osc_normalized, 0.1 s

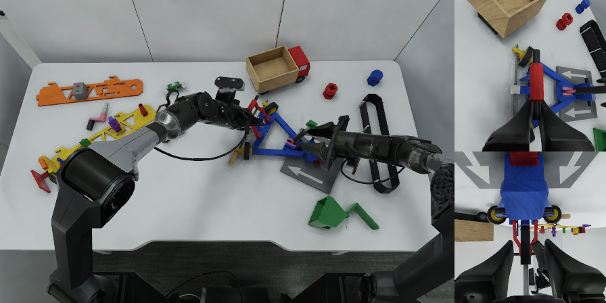R 361 -190 107, 37 78 -51, -90 43 1, 38. L 413 -44 109, 29 -56 -78, -43 -80 42, 8. Camera 2 -3 847, 40 2 -92, 1 -100 -2

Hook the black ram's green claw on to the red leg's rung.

[0.006, 0.009, -0.009, 0.012, -0.002, -0.001, 0.23, 0.000, 0.000, 0.000, 0.000, 0.000, 0.000, 1.00]
